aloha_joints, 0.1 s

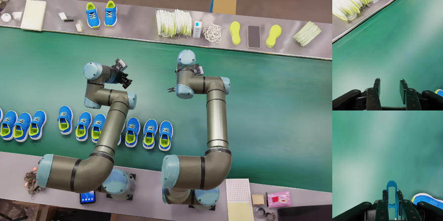R joints 93 -85 100 -106 -90 -106, 508 -48 226, 1 0 -100, -94 -34 -1, 16. L joints 87 -94 118 -136 -109 -139, 514 235 236, 33 -35 -88, -73 -69 0, 35. Camera -132 -39 1714, 32 4 -95, 12 -99 0
[1.524, -1.648, 2.054, -2.367, -1.906, -2.434, 0.40, 1.629, -1.485, 1.740, -1.843, -1.568, -1.843, 0.19]

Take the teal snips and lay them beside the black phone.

[1.290, -1.638, 2.070, -2.438, -1.948, -2.444, 0.41, 1.629, -1.485, 1.740, -1.843, -1.569, -1.843, 0.00]
